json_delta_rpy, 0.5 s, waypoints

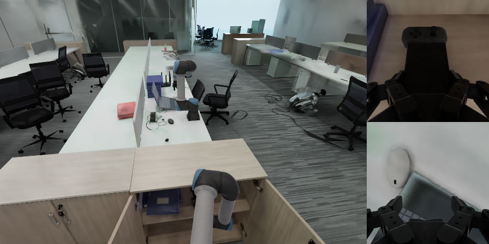R 190 -1285 400, 1 0 -100, -56 83 0, 80. L 36 113 55, 7 -69 -72, -100 -9 -1, 69. Camera 195 1022 1342, -4 -85 -53, -100 4 0

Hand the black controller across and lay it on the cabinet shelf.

{"right": {"position": {"x": -11.2, "y": -102.1, "z": -62.4}, "rotation": {"roll": -0.3, "pitch": 0.3, "yaw": -11.5}}, "left": {"position": {"x": 0.4, "y": 0.9, "z": -1.8}, "rotation": {"roll": 0.1, "pitch": 0.0, "yaw": -0.1}, "grip": 0.35}}
